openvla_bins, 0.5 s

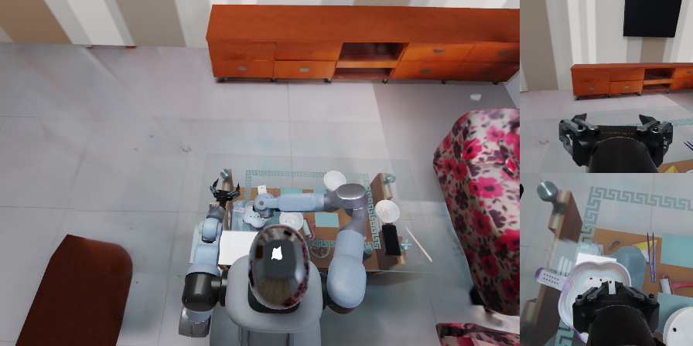R 6 189 1459, -5 21 98, 99 -12 8, 13. L -155 37 1391, 18 -69 70, 98 18 -8, 103. Camera 1384, 1 -48 -88

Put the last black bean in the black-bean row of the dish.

169 126 66 129 128 128 33 128 128 128 128 128 128 255
